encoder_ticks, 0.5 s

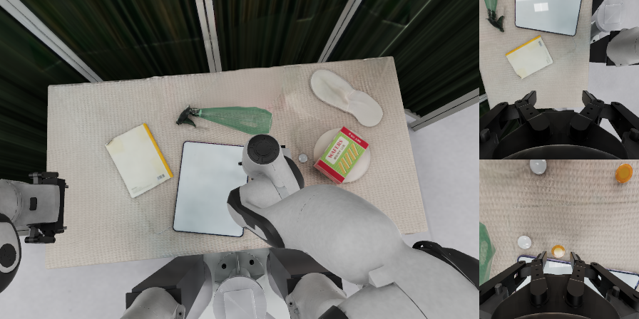R joints 8 11 11 -150 -5 160 70, 400 -98 38, -1 0 -100, -100 2 1, 46. L joints 7 -39 10 -152 8 113 59, 324 360 306, 0 2 -100, -100 3 0, 85. Camera 278 -36 985, 17 -2 -98, -9 -100 0
2144,2172,2176,341,1986,3870,2849,46,2127,1602,2167,323,2138,3332,2716,85

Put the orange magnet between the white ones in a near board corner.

2148,2197,2166,341,1966,3895,2862,46,2127,1601,2167,323,2138,3332,2716,85
